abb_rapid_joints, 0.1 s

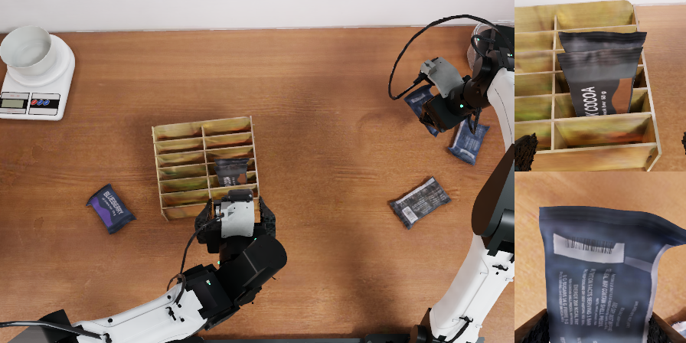R joints -14 123 101 -55 -14 -48, 463 -323 87, 26 18 -95, 58 -82 1, 50. L joints -57 73 23 9 -53 -33, 264 85 122, 92 4 -39, 4 -100 -2, 86. Camera 15 35 901, 37 1 -93, -1 -100 -2
T_ROB_R: MoveAbsJ [-14.2,123.4,101.4,-55.2,-13.8,-48.0], vmax, fine, tool0;
T_ROB_R: g_MoveTo 49.6;
T_ROB_L: MoveAbsJ [-57.0,73.1,23.2,9.0,-52.7,-33.0], vmax, fine, tool0;
T_ROB_L: g_MoveTo 86.0;

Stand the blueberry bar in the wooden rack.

T_ROB_R: MoveAbsJ [-13.0,116.9,91.9,-53.2,-22.8,-53.8], vmax, fine, tool0;
T_ROB_R: g_MoveTo 43.3;
T_ROB_L: MoveAbsJ [-58.6,64.1,18.4,10.9,-51.4,-28.6], vmax, fine, tool0;
T_ROB_L: g_MoveTo 86.6;
